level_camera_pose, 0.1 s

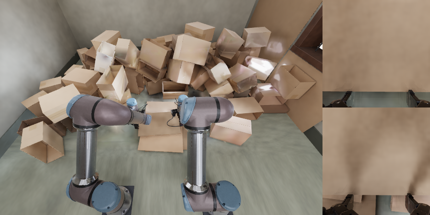R 150 1021 719, 1 100 0, -6 0 100, 87. L -246 1025 697, -1 100 0, 6 0 -100, 88. Camera 1046, -2 75 66, 100 3 0
R537755430501600500494500600087 L438756424499600500506500400088

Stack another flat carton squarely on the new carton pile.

R538755434500600500495500600087 L441756430500600500504500400088
